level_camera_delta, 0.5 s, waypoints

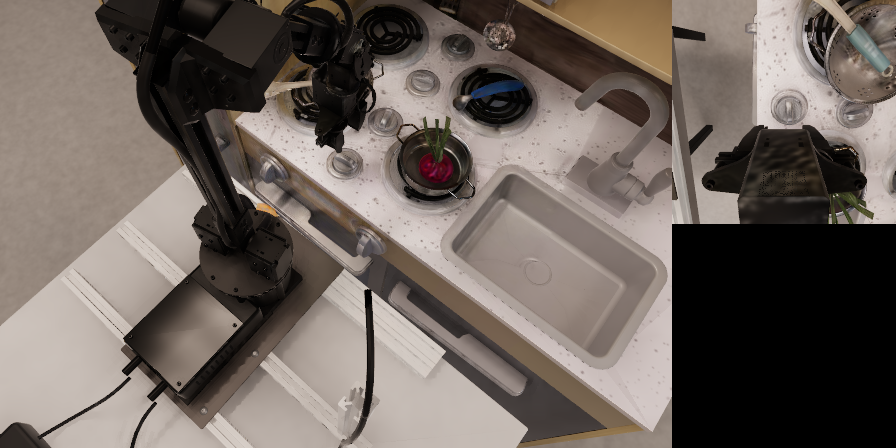R 9 584 401, 0 100 0, 60 0 80, 35. Camera 660, 0 91 42, 100 0 0

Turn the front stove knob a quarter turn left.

R500498501500499499501
